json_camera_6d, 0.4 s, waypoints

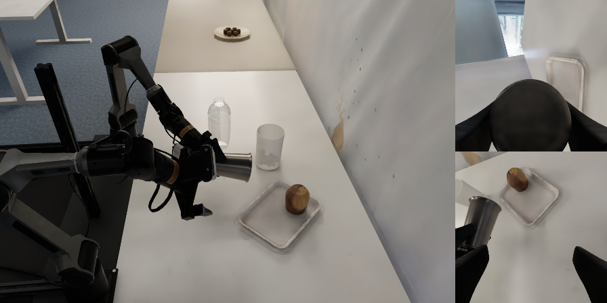R -53 93 823, 50 37 78, 8 88 -46, 99. L -25 42 1030, 69 66 -30, -17 54 82, 69. Camera 851, 1 -77 -63
{"right": {"position": [-0.053, 0.093, 0.823], "rotation": [0.861, -0.294, -0.415, 0.078, 0.882, -0.464], "gripper": 0.099}, "left": {"position": [-0.025, 0.042, 1.030], "rotation": [-0.707, 0.513, -0.486, -0.171, 0.543, 0.822], "gripper": 0.069}}

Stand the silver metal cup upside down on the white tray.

{"right": {"position": [-0.033, 0.140, 0.778], "rotation": [0.759, -0.426, -0.493, 0.018, 0.770, -0.638], "gripper": 0.100}, "left": {"position": [0.005, 0.031, 0.989], "rotation": [-0.628, 0.384, -0.677, -0.298, 0.685, 0.665], "gripper": 0.028}}
